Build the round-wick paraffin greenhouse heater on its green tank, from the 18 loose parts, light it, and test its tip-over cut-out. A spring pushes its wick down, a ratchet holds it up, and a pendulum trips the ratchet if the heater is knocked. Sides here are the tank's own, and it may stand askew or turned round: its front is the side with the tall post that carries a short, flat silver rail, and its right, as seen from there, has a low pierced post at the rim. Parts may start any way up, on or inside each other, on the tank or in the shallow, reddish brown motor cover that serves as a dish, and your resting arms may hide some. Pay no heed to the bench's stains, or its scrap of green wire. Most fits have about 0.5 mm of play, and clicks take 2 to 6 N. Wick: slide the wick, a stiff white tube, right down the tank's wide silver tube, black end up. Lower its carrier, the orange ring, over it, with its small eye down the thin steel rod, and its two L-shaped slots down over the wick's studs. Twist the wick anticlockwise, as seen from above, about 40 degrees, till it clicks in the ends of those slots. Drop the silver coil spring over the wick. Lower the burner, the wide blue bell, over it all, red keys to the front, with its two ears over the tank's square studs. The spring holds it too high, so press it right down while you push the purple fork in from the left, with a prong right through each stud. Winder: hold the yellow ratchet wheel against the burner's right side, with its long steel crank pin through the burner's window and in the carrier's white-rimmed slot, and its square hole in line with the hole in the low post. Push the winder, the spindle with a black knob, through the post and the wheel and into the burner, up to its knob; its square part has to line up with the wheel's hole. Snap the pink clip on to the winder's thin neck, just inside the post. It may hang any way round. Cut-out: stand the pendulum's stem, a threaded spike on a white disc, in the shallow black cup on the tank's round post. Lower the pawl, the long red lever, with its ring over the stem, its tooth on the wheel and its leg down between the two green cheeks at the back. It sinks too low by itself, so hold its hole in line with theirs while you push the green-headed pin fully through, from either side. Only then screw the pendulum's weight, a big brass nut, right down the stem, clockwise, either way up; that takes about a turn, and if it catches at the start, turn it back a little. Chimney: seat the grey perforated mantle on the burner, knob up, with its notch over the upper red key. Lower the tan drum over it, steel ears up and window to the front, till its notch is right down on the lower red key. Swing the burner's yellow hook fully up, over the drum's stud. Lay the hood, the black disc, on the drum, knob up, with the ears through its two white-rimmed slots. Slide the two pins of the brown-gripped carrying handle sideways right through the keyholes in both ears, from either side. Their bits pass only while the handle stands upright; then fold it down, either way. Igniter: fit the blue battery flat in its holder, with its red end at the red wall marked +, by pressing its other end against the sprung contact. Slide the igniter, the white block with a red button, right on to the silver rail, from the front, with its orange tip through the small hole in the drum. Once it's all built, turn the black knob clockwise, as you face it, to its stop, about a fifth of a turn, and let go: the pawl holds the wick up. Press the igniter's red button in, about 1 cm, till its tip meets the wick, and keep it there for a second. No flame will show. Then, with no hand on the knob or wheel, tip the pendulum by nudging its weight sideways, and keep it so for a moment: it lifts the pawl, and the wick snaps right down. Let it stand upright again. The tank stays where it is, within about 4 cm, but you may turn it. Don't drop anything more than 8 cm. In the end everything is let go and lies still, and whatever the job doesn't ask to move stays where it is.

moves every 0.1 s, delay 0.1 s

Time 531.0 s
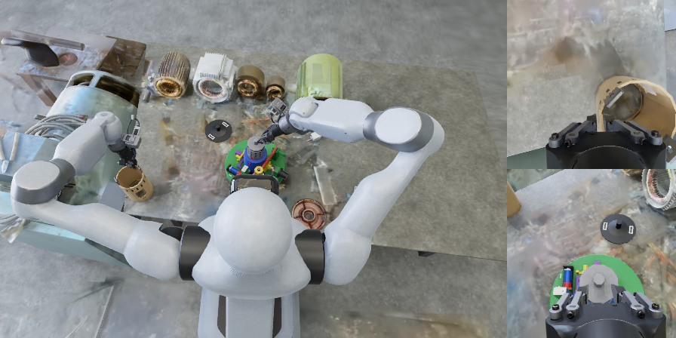C562 R514761423455585529546494589035e595643346 L383792400501600500482500402007e374677323

hold
hold
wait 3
R500480500
R499460500
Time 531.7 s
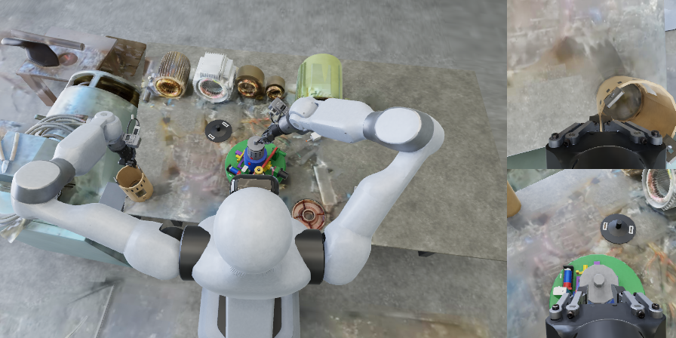C562 R514760422455585528546495589035e595642345 L383792400501600500482500402004e374677323

R497468504
R498489503e494492495
Re494496499
hold
